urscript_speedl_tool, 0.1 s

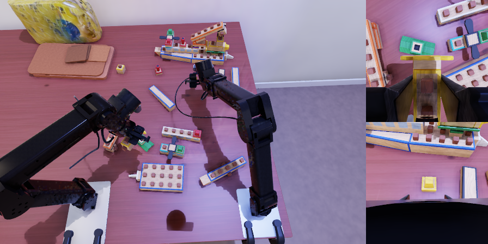R 90 805 649, -3 72 70, 100 0 4, 61. L -174 686 313, 13 98 17, 89 -4 -46, 31. Camera 851, 0 88 47, 100 0 0

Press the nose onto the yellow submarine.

speedl(in_tool([0.003, 0.002, 0.001, 0.01, 0.00, 0.03]), a=5) # right
rq_move(78) # right
speedl(in_tool([0.000, 0.000, 0.000, 0.00, 0.00, 0.00]), a=5) # left
rq_move(255) # left
